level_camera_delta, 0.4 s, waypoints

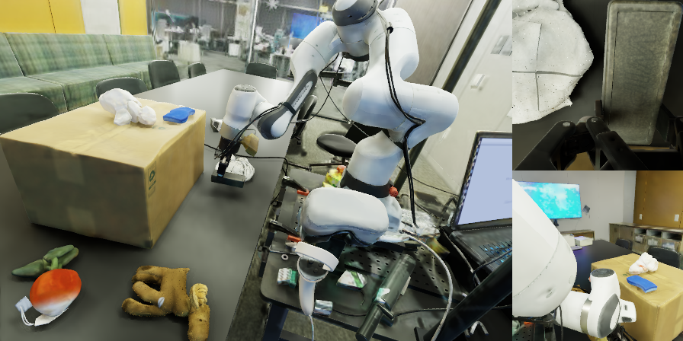R -59 506 827, -16 99 1, -8 0 -100, 51. Camera 566, 8 49 87, 99 -15 0

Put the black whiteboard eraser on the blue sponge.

R511491498501499498460
